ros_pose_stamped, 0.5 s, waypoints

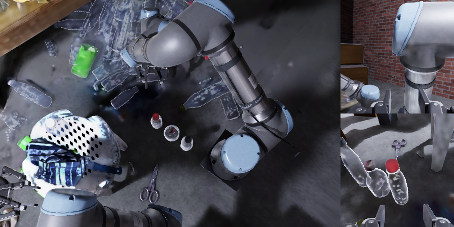R 426 -312 193, -47 61 -64, 85 49 -16, 54. L 372 215 789, -84 -53 8, -53 85 5, 40. Camera 91 15 1844, 12 -17 -98, -80 -60 0
right_pose: {position: {x: 0.4259, y: -0.3121, z: 0.1929}, orientation: {x: -0.481, y: -0.766, z: -0.145, w: 0.400}}
right_gripper: {position: 0.0543}
left_pose: {position: {x: 0.3719, y: 0.2149, z: 0.7886}, orientation: {x: 0.206, y: -0.647, z: 0.186, w: 0.710}}
left_gripper: {position: 0.0399}

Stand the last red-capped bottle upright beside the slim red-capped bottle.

right_pose: {position: {x: 0.4148, y: -0.4237, z: 0.1090}, orientation: {x: -0.735, y: -0.609, z: -0.138, w: 0.264}}
right_gripper: {position: 0.0537}
left_pose: {position: {x: 0.3719, y: 0.2149, z: 0.7887}, orientation: {x: 0.206, y: -0.647, z: 0.186, w: 0.710}}
left_gripper: {position: 0.0405}
